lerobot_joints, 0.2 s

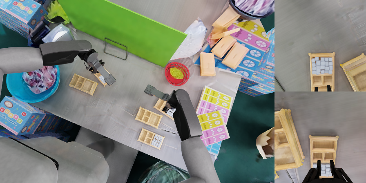R joints 41 49 -68 -86 -10 43 63, 385 -263 50, 0 0 -100, 98 -20 0, 21. L joints -68 33 103 -77 2 20 -60, 428 160 61, 1 0 -100, -90 43 -1, 21. Camera 232 -151 1071, 16 7 -99, 38 -92 0
{"right_j1.pos": 40.6, "right_j2.pos": 49.3, "right_j3.pos": -67.8, "right_j4.pos": -85.6, "right_j5.pos": -9.9, "right_j6.pos": 42.7, "right_j7.pos": 63.1, "right_grip.pos": 29, "left_j1.pos": -68.2, "left_j2.pos": 33.4, "left_j3.pos": 103.0, "left_j4.pos": -76.9, "left_j5.pos": 1.7, "left_j6.pos": 20.2, "left_j7.pos": -60.0, "left_grip.pos": 30}

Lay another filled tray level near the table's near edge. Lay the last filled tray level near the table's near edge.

{"right_j1.pos": 39.0, "right_j2.pos": 47.4, "right_j3.pos": -67.9, "right_j4.pos": -82.2, "right_j5.pos": -9.8, "right_j6.pos": 41.1, "right_j7.pos": 60.8, "right_grip.pos": 30, "left_j1.pos": -65.2, "left_j2.pos": 31.1, "left_j3.pos": 103.5, "left_j4.pos": -72.3, "left_j5.pos": 2.0, "left_j6.pos": 18.5, "left_j7.pos": -57.5, "left_grip.pos": 30}
